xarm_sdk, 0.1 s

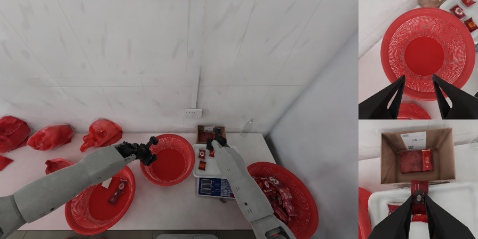R 620 -159 128, 48 -7 -87, -15 -99 0, 26. L 517 218 190, 35 -35 -87, -71 -71 0, 61. Base. Camera 159 61 912, 66 0 -75, 0 -100 0
right.set_servo_cartesian([620.0, -159.2, 128.4, -180.0, -29.3, -8.9])
right.set_gripper_position(250)
left.set_servo_cartesian([517.2, 217.9, 189.9, -180.0, -29.6, -45.0])
left.set_gripper_position(572)
base.move(0.0, 0.0, 0.0)

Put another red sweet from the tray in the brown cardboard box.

right.set_servo_cartesian([647.2, -158.3, 126.1, -179.6, -28.8, -7.6])
right.set_gripper_position(210)
left.set_servo_cartesian([517.4, 217.9, 190.1, -180.0, -29.7, -44.9])
left.set_gripper_position(574)
